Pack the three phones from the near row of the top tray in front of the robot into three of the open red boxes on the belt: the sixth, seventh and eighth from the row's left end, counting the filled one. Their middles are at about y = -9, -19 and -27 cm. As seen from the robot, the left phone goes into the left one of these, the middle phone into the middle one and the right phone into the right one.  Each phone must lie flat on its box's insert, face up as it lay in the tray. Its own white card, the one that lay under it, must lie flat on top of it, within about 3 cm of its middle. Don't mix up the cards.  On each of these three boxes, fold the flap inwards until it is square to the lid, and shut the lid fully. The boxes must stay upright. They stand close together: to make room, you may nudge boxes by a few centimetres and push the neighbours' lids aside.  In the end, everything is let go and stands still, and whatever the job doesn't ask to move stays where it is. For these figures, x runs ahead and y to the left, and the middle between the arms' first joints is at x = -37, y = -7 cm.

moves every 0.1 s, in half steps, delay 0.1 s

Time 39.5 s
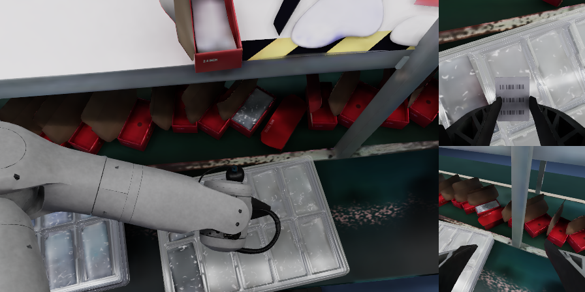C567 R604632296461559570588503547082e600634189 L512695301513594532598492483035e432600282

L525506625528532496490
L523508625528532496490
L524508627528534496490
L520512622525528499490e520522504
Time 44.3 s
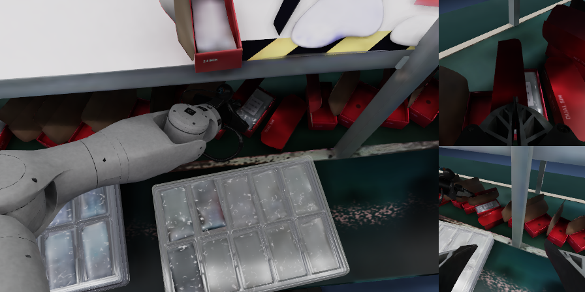C567 R604632296461559570588503547082e600634189 L514689363545562564582500442000e429611277

L496502501
L496502501
L496502499
L496502499
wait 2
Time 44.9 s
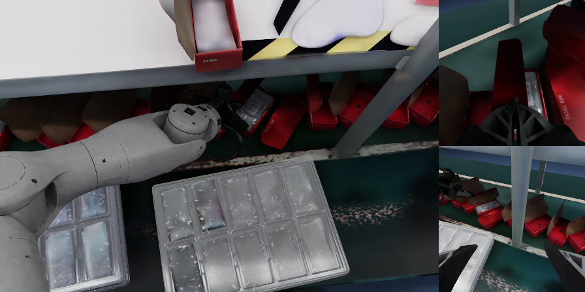C567 R604632296461559570588503547082e600634189 L514689363545562564582500443000e428611277

hold
L483488508
L468474516
L451490534
L453512543
L472530525
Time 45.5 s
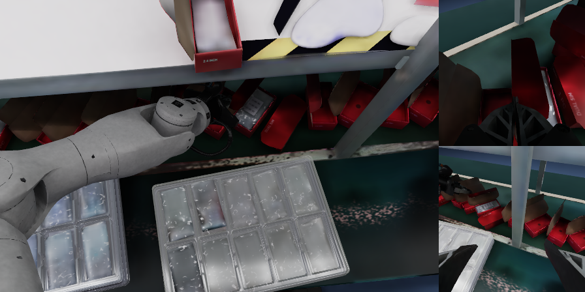C567 R604632296461559570588503547082e600634189 L506689367545563564582500442000e426610276

L504532501
L539516480
L549502474e507522496
L562496466e510524494
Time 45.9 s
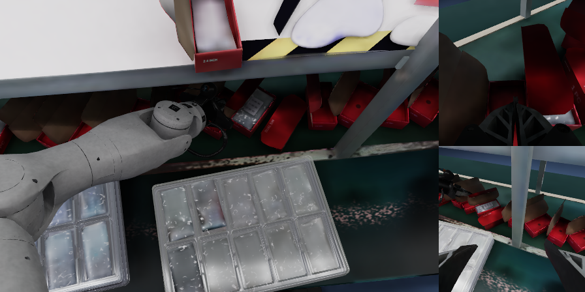C567 R604632296461559570588503547082e600634189 L506694367544563564582501443000e428613276

L565500462
L563514462
L560524465
L550540470
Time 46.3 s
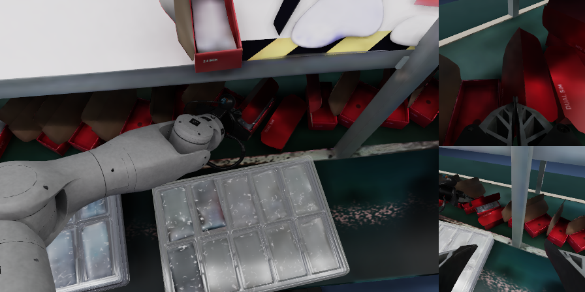C567 R604632296461559570588503547082e600634189 L516697360544563564582501443000e431617275

L542548477
L524542488
L514532496e517528490
L508520502e511522491
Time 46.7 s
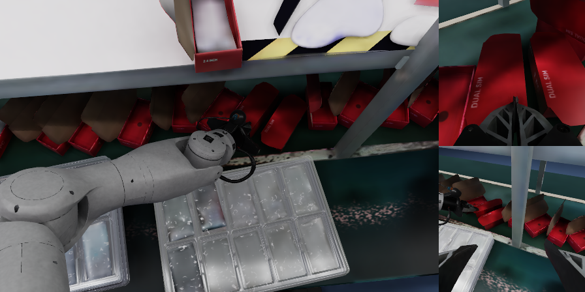C567 R604632296461559570588503547082e600634189 L521706356544563564582500443000e437623275

L508514500
L507508498
L505508495
L504506495
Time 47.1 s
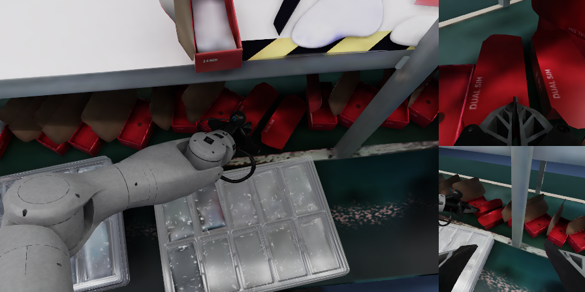C567 R604632296461559570588503547082e600634189 L522707357545562565582500443000e437625274

L504506495
L504506495
L504506495
L504506495
L504506495
L494488477
L484468462
L467442439498498499514
L459426426496494499508
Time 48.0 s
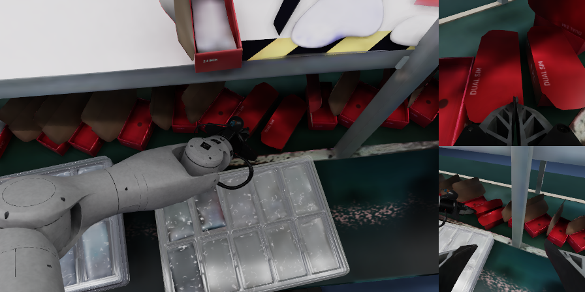C567 R604632296461559570588503547082e600634189 L519705350544563564582500443002e432623272

L456444406485484500517
L457466396477474502511e444510447
L464480386472470503525e460526443
L463490379470468502518
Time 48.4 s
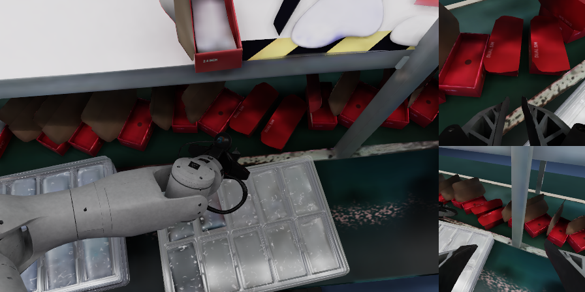C567 R604632296461559570588503547082e600634189 L508696331532573561590497456023e418621264

L465492380470468502522
L464490384470468502514
L464490384470468502515e486526454
L462490385470466502508e488528453
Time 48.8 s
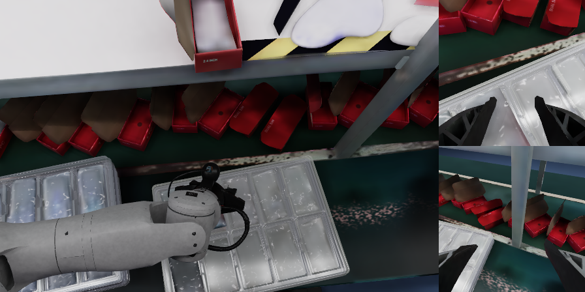C567 R604632296461559570588503547082e600634189 L499696306515586548598494481050e414624255

L463494379468466501506
L463494379468466501500
L460494383470466502500
L460494385470468504500
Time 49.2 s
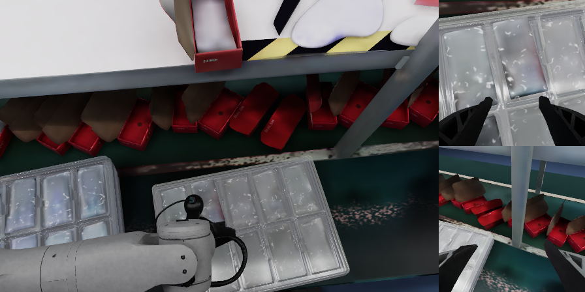C567 R604632296461559570588503547082e600634189 L490695281502596529600495507058e411627248

L466508401476474504500
L467516432488482505500
L478530452493490502500
L487538465e492494492
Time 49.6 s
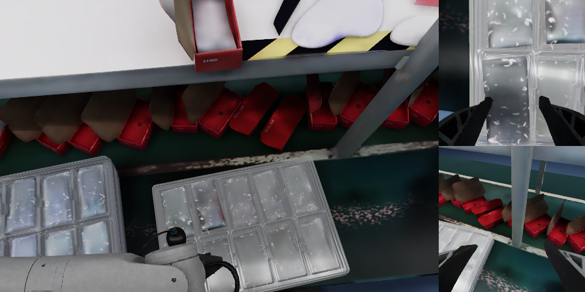C567 R604632296461559570588503547082e600634189 L483698262496599514597500524058e408624247

L494524486e496492501
L498504501
L504496509
L504498507
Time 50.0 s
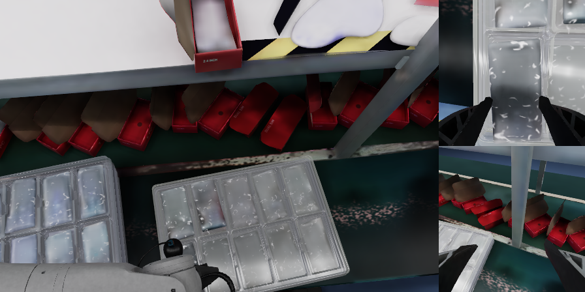C567 R604632296461559570588503547082e600634189 L481702257496599512597501524058e407623246

L504498507
L504498507
L502498507
L501498504
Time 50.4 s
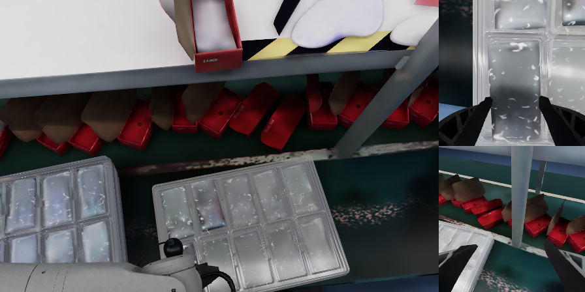C567 R604632296461559570588503547082e600634189 L482702258496599513597501525058e407623246

hold
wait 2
L505502497501496498500
L508506494501494498500
L507518491
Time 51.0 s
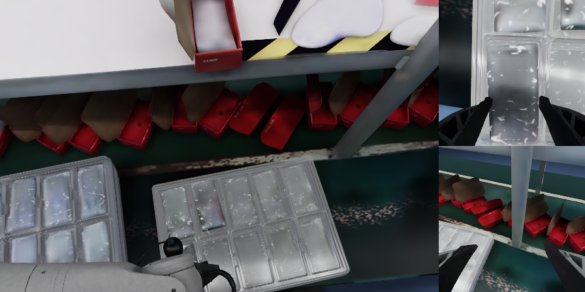C567 R604632296461559570588503547082e600634189 L482702259496599514596500527058e407624246

L502530492
L500528494e504496514
L500520494e505492520
L498508501502502501460
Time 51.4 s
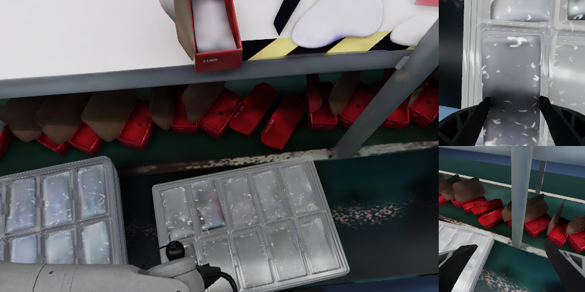C567 R604632296461559570588503547082e600634189 L483706258497599513596500528058e408625247

L500500500500500500460
L499498498500500500460
L501500498500500500460
L501500498500500500460e502494509
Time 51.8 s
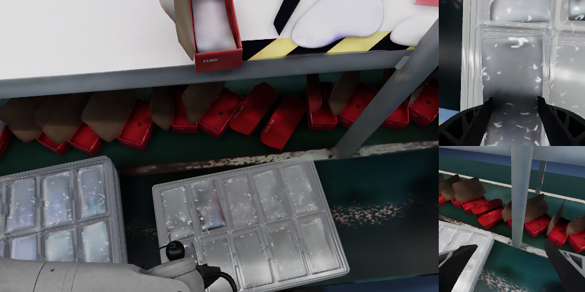C567 R604632296461559570588503547082e600634189 L483707258497599514596499528050e408624248

Le502494509
hold
hold
hold
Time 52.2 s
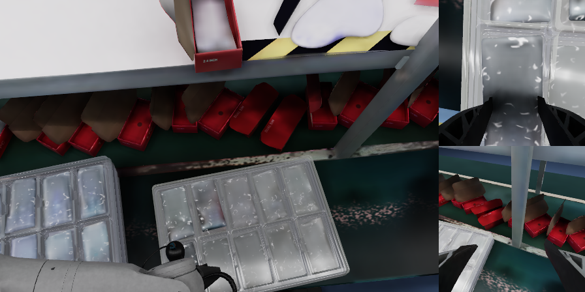C567 R604632296461559570588503547082e600634189 L483707258497599514596499528050e408623249

L501478502
L501456504
L503440518
L504436524502502499490
L512448553509512498490e504464538
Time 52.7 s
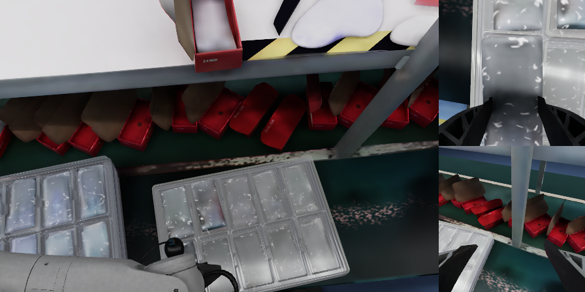C567 R604632296461559570588503547082e600634189 L483698259497599513596500527050e408620251

L518462576515520498490e508460546
L526474607523530498490
L528486620523534498490
L528492629523532498490
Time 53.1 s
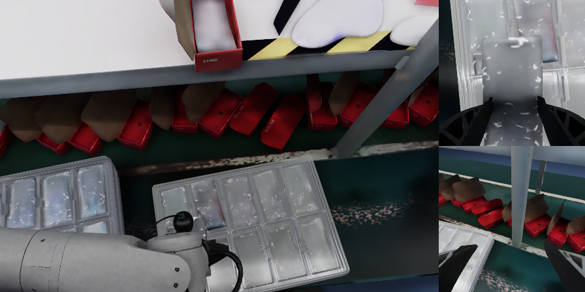C567 R604632296461559570588503547082e600634189 L488691274502597524600496509050e409614258

L528492629526532497490
L528494629526534497490
L527498626523534498490
L527500626523532498490
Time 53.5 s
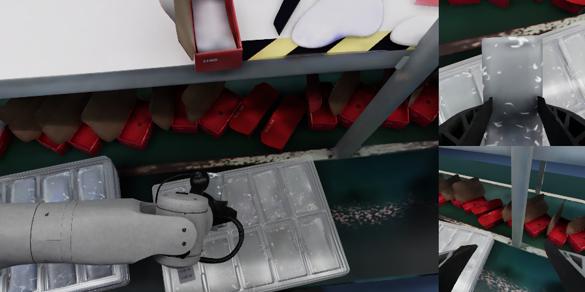C567 R604632296461559570588503547082e600634189 L495691300513592538598494482050e411610263

L527502626523532498490e513506512
L525506624523534498490e516512511
L525510617522532496490
L517508588517524499490
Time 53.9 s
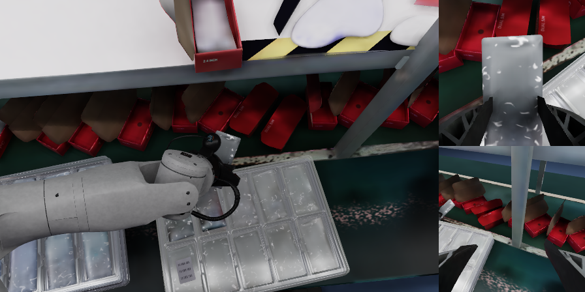C567 R604632296461559570588503547082e600634189 L501691325527584548590497456050e414610266

L509504565512514501490
L507502533506508500490
L501500513
hold
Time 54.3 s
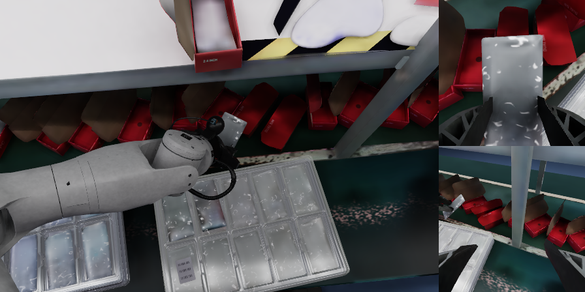C567 R604632296461559570588503547082e600634189 L504692336532580551585500447050e417610269

hold
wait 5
L496504530
L494508559
L489510588
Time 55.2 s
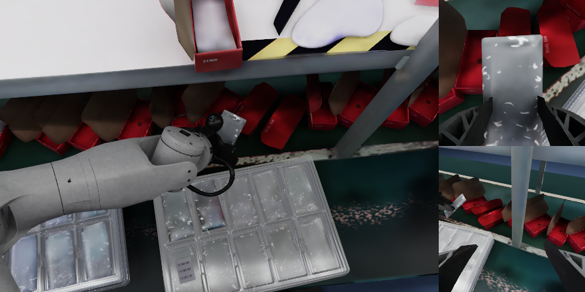C567 R604632296461559570588503547082e600634189 L503693339532580551585499447050e418610270

L491510604502502501490
L490512607e550516529
L493516600e557522527
L498538558498500499490
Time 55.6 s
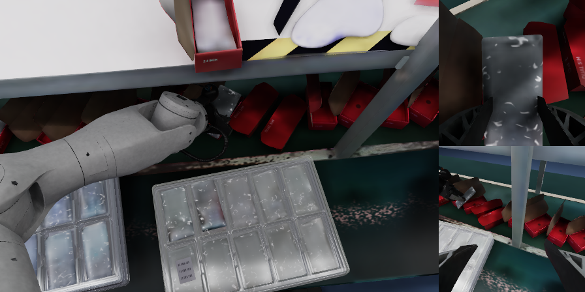C567 R604632296461559570588503547082e600634189 L500695360532579551584500446050e426611275

L503552526
L507550506499502502505
L508542500
L496526505498500499507
